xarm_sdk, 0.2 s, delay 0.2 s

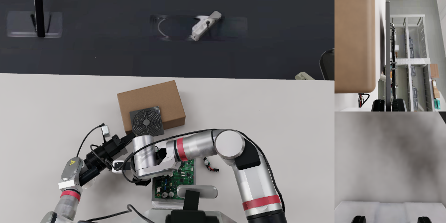R 247 147 149, 0 14 -99, 100 1 0, 48. L 389 197 118, 62 -79 0, 0 0 100, 5. Camera 59 33 1261, 36 2 -93, 4 -100 -1
right.set_servo_cartesian([246.9, 146.7, 148.8, 179.9, -8.0, 90.5])
right.set_gripper_position(461)
left.set_servo_cartesian([389.5, 197.4, 118.2, 90.2, -0.1, 38.3])
left.set_gripper_position(50)

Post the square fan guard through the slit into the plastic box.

right.set_servo_cartesian([246.7, 146.8, 148.6, 179.9, -8.0, 90.5])
right.set_gripper_position(328)
left.set_servo_cartesian([373.1, 217.2, 118.7, 90.1, -0.2, 37.8])
left.set_gripper_position(0)
